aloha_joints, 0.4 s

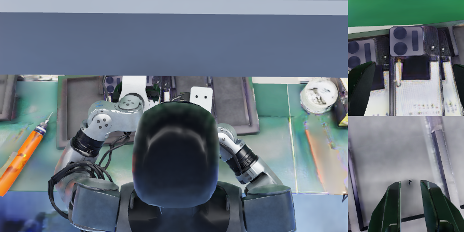R joints -35 -10 34 -10 79 44 -79, 268 -39 38, 56 -5 -83, -7 -100 1, 15. L joints -37 32 -14 -26 -96 60 78, 311 104 118, 70 -4 -71, -5 -100 1, 66. Camera -97 8 1044, 34 1 -94, 4 -100 0
[-0.638, 0.564, -0.240, -0.448, -1.673, 1.039, 1.360, 0.81, -0.614, -0.177, 0.587, -0.169, 1.373, 0.761, -1.373, 0.19]

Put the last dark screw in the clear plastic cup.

[-0.638, 0.564, -0.240, -0.448, -1.673, 1.039, 1.360, 0.80, -0.612, -0.174, 0.584, -0.140, 1.344, 0.757, -1.336, 0.18]
